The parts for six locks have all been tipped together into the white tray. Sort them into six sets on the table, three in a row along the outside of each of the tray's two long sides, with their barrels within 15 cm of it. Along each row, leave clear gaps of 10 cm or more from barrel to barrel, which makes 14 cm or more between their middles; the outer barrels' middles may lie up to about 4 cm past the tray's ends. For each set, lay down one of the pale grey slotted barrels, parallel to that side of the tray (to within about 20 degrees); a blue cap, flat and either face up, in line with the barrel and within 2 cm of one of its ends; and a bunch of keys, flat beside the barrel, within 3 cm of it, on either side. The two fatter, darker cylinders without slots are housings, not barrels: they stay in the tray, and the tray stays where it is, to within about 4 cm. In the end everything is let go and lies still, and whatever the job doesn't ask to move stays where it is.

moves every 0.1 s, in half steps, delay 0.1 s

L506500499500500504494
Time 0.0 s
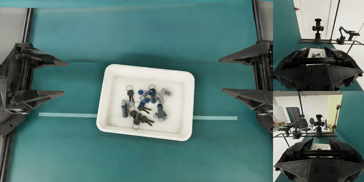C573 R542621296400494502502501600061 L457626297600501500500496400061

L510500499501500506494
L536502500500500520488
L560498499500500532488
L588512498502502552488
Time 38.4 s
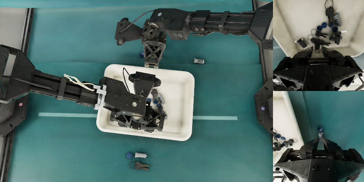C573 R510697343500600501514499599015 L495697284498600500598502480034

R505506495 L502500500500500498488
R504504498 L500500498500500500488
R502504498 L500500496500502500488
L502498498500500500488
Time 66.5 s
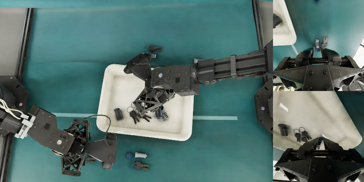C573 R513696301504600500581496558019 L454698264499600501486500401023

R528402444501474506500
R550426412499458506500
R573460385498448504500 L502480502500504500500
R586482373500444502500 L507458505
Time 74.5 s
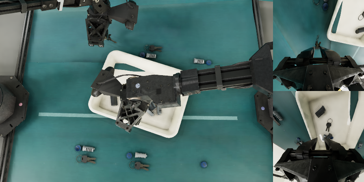C573 R496686291501600501549498587027 L467687356499600499490499401021

R504504498 L504524496
R506500497 L504514496
R506500497 L504508496
R506500497 L504504496
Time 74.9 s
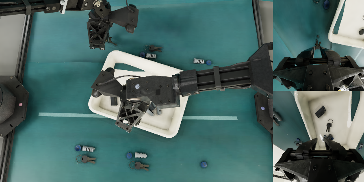C573 R496687291501600501549498587027 L467690356499600499490499401020

R506500497 L504502496
R506498497 L504502496
R502496498 L504500498
R502496498
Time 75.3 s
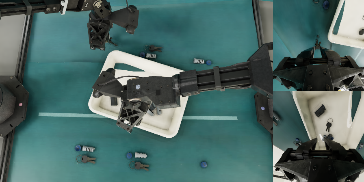C573 R497688292502600501549498587027 L467691356499600499490499401020

R500494498
R498492498
R498492498
R498492498
R498494498
R500494498
R500496498
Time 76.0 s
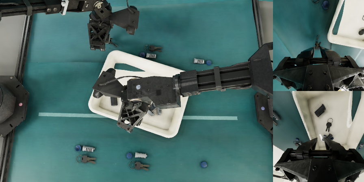C573 R497688291502600501549498587027 L467691355498600499489499401020

hold
hold
hold
R498496496500498500510
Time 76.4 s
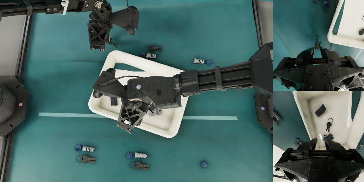C573 R497688291502600501549498587027 L467691355498600499489499401020

R493490495500496500510 L500500500498500498500
R482486488500492500506 L498504502492500501500
R472482483500490500500 L496504502488500501500
R463490476500486500500 L495506507482500500500
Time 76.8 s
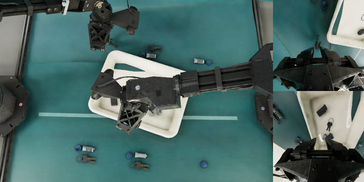C573 R495684290501600501545499589036 L468691355498600496489495401020

R461506472500484498500 L495510505478500501500
R463516472500484498500 L493512505476498503500
R467520476500486498500 L492512503476498503500
R476526483500492498500 L492514503476500503500
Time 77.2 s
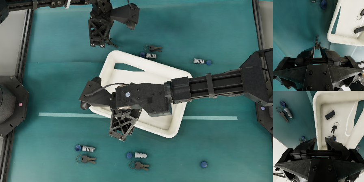C573 R490683285501600501537499593036 L467692355497599484489484402020

R483532490 L492514503476500503500
R490536497 L493512505476500503500
R492538501 L493512505476498503500
R492536501 L492512503478498503500
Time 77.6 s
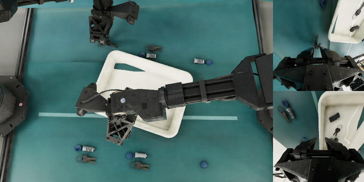C573 R488686283501600501534499594036 L466694355496595470489470405020

R496536500 L493510505482498502500
R500532502 L495508505488500501500
R502528502 L494506503492500501500
R504526502 L496506502
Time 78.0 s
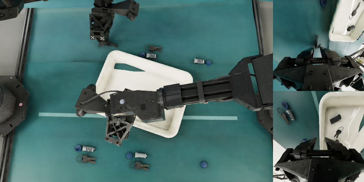C573 R487688283500600501534499594036 L466695355495592462490461408020

R504524502 L494506503
R504524502500498496494 L494506503498500500515
R504524502500498496494 L494506503498500500515
R504522502500500496488 L496502502498500500510
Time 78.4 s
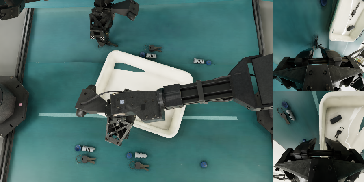C573 R487689283500600501534499594033 L466696355494592460490460409029

R504518504502500496488 L498496504
R502510502500500498488
R500506502500500500488
R500502502500500500490 L502496500
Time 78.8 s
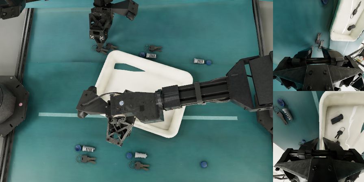C573 R488692283502600501534498594014 L465696356494591460491459409034

R500500500500500500492 L502496500
R500500498500500500493
R500500500500500500495
R500500500500500500495
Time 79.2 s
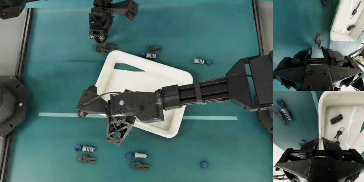C573 R488692284502600501534498594013 L465696356494591460491459409034

R502500498500500500504 L500494504
R504500496500498500500 L501490508
R511498487500492500500 L503484512508500497500
R518498478500488500500 L504480514516500498500
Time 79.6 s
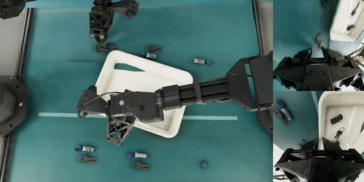C573 R488692284501600501533499594013 L465695356494591460490459409034

R525498471500484498500 L510470515530500497500
R532498462500480498500 L513460511540500495500
R535498456500478498500 L518464502546502495500
R537496453500478498500 L518468498546504495500
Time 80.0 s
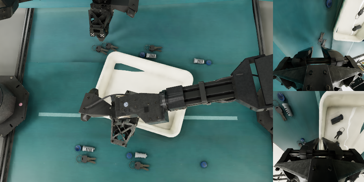C573 R490692282500600502526499597013 L467691360497598479491479403034

R537496451500478496500 L514476496538502496500
R538496449498478496500 L510480497530502497500
R531498456498484496500 L504488496516500498500
R524496461498488498500 L502490496508502497500
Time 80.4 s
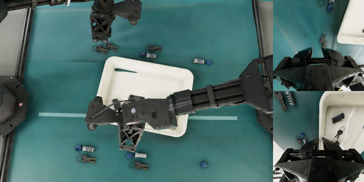C573 R494692279500600502518498598013 L469689360498600496490496401034

R518496466498492498500 L500494496
R514498468498492498500 L498494498
R514498468498492496519 L498494496
R512498468498494496519 L500494496
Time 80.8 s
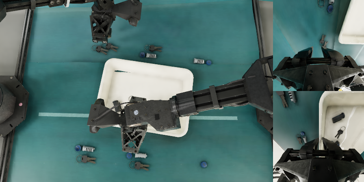C573 R495692278500600502516498599015 L469688360499600497489497401034

R509496473500494498512 L500496498
R505496487
R503496488
R503496488
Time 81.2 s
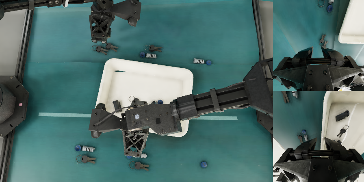C573 R496692276502600502514498599031 L469688360499600498489498401034

R501494490
R500474500498502500500
R499452510498506502500
R494426555500522502500
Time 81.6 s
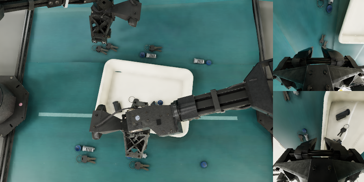C573 R498691275504600501513498599031 L469688360499600498489498401034

R486406602501538506500
R480430639503548506504
R479462662503552508500
R484496623503538506500
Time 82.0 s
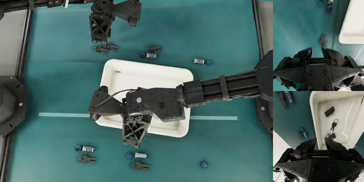C573 R498681284505600499530499596033 L469688360499600498489498401034

R487514580505522505500
R491528547504510504500
R494538537504508502500
R496538537502508500500
